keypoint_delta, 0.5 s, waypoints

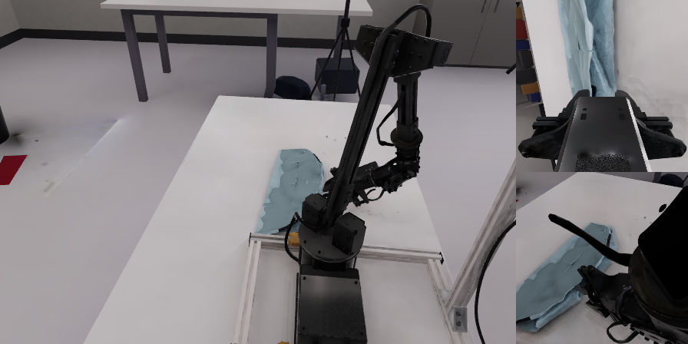R 155 481 594, -71 63 32, 61 77 -19, 26. Camera 524, 0 59 81, 100 0 0

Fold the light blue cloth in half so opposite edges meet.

R522449503490487508513516501
